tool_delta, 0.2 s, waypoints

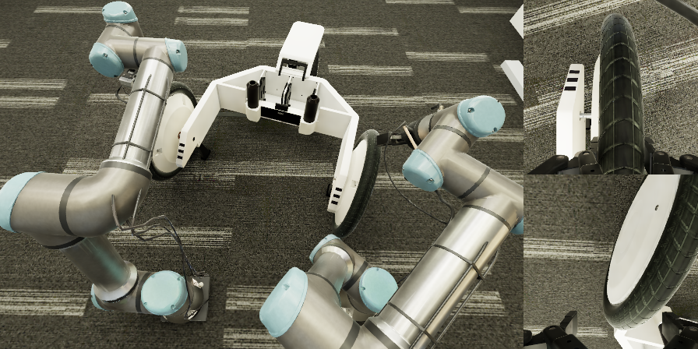R 396 646 485, -4 89 46, -100 -2 -4, 88. L -364 701 702, -1 100 0, -95 -1 31, 46. Camera 1076, 1 86 50, 100 -1 0

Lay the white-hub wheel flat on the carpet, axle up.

L501508499500500500459
